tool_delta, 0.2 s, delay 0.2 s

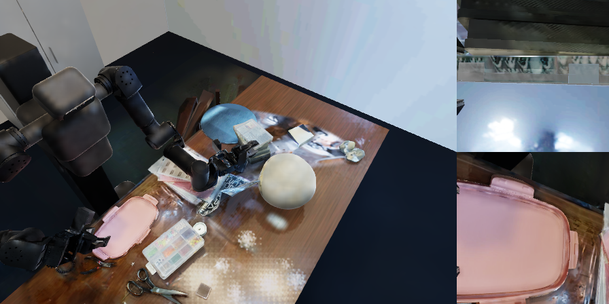R -481 1048 460, 20 80 57, 90 7 -42, 66. L 134 1011 878, 81 7 58, 5 -100 4, 43. Camera 1148, 1 77 64, 100 -1 0

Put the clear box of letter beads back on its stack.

R500500500500500500501 L501498464500500500501
